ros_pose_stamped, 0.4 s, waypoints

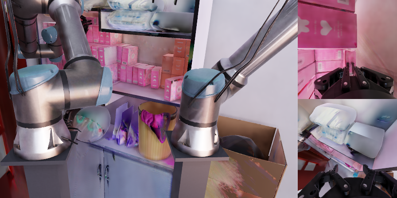R 377 -163 450, 52 1 -85, -2 -100 -3, 88. L 827 212 351, 82 -53 23, -19 13 97, 11. Camera -564 -3 373, 93 -12 -35, -11 -99 5
right_pose: {position: {x: 0.3769, y: -0.1633, z: 0.4496}, orientation: {x: -0.963, y: 0.012, z: -0.270, w: 0.010}}
right_gripper: {position: 0.0876}
left_pose: {position: {x: 0.8271, y: 0.2124, z: 0.3510}, orientation: {x: 0.545, y: 0.297, z: 0.372, w: 0.690}}
left_gripper: {position: 0.0110}

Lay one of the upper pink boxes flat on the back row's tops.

left_pose: {position: {x: 0.8488, y: 0.1986, z: 0.3510}, orientation: {x: 0.545, y: 0.297, z: 0.372, w: 0.690}}
left_gripper: {position: 0.0109}
